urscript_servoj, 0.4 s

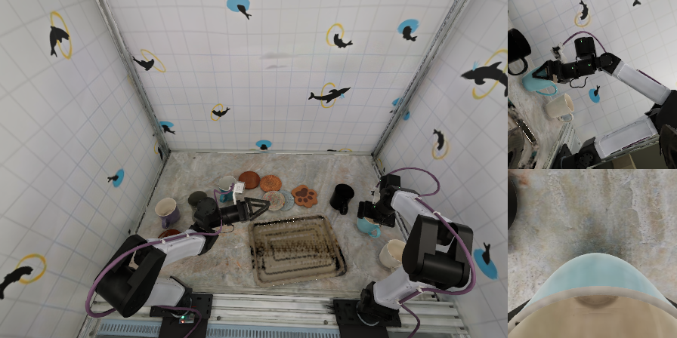R joints -15 94 60 -43 1 2, 317 -396 67, 22 -8 -97, -31 -95 1, 81. L joints -29 79 26 61 48 -72, 251 30 251, 24 -97 9, -40 -1 91, 95. Camera -124 46 864, 66 3 -75, 4 -100 -1
servoj([-0.2662, 1.6372, 1.0488, -0.7580, 0.0097, 0.0402]) # right
rq_move(39) # right
servoj([-0.5066, 1.3781, 0.4506, 1.0634, 0.8388, -1.2643]) # left
rq_move(2) # left

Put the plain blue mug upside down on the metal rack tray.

servoj([-0.2687, 1.5835, 1.3093, -1.1065, -0.0274, 0.0563]) # right
rq_move(148) # right
rq_move(1) # left
